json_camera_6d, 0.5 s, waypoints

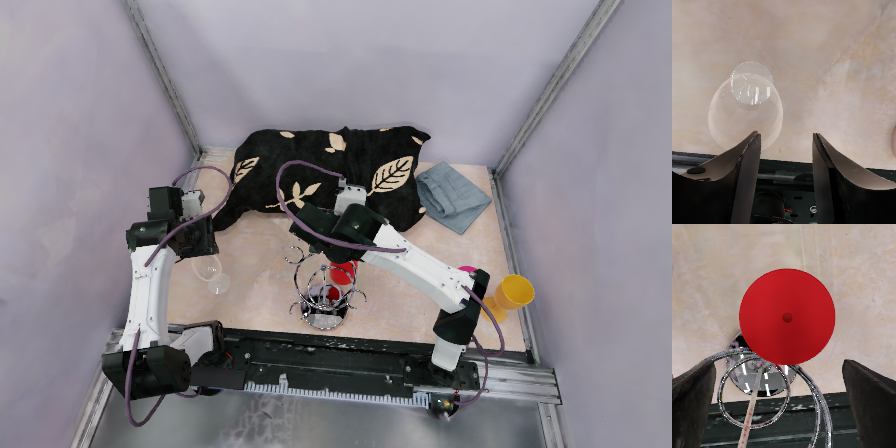R 17 48 813, 9 -16 98, 99 15 -6, 89. L -333 65 891, 8 3 100, 99 -12 -7, 33. Camera 1000, 1 -54 -84
{"right": {"position": [0.017, 0.048, 0.813], "rotation": [0.135, -0.976, -0.172, 0.987, 0.148, -0.065], "gripper": 0.089}, "left": {"position": [-0.333, 0.065, 0.891], "rotation": [-0.122, -0.992, 0.036, 0.989, -0.124, -0.075], "gripper": 0.033}}

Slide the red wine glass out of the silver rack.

{"right": {"position": [0.020, 0.049, 0.813], "rotation": [0.114, -0.978, -0.176, 0.988, 0.129, -0.078], "gripper": 0.089}, "left": {"position": [-0.328, 0.066, 0.884], "rotation": [-0.127, -0.990, 0.059, 0.986, -0.133, -0.097], "gripper": 0.034}}
